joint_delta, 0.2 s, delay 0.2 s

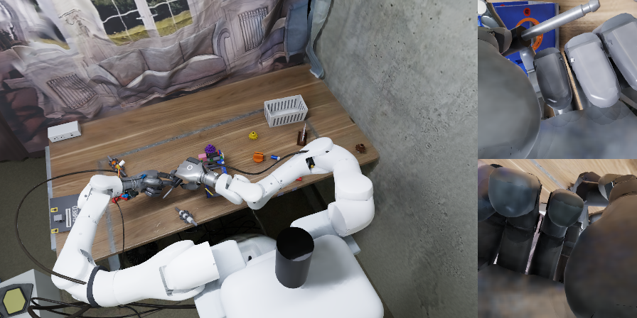R joints 6 -28 -107 -123 -34 -62 4, 455 181 162, 34 28 -90, -86 -29 -42, 15, tips -45 -153 229, -44 -177 229, -8 -128 156, 13 -124 144, 20 -139 139. L joints 24 73 49 -93 -44 10 -49, 454 199 156, -54 -79 -29, 60 -12 -79, 13, tips -49 160 222, -49 181 222, -16 144 139, 0 148 130, 17 150 127. Camera -195 170 1238, 52 -19 -83, -34 -94 0

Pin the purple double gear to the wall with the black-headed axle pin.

R499499501501500501499485i500500500 L500500500500499500500520t495493503i497507502
